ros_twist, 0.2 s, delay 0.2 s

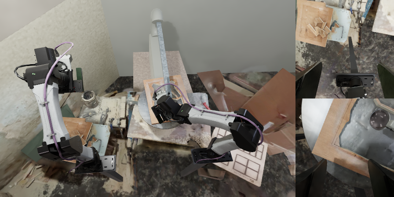R 232 -67 76, 56 31 -77, 51 -86 2, 65. L 272 351 316, 48 -2 -87, -2 -100 1, 87. Camera -172 40 993, 48 -3 -87, -7 -100 -1

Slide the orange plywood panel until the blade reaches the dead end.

right_twist: {linear: {x: -0.026, y: -0.082, z: -0.004}, angular: {x: 0.03, y: 0.00, z: 0.72}}
right_gripper: {position: 0.066}
left_twist: {linear: {x: 0.000, y: 0.000, z: 0.000}, angular: {x: 0.00, y: 0.00, z: 0.00}}
left_gripper: {position: 0.087}
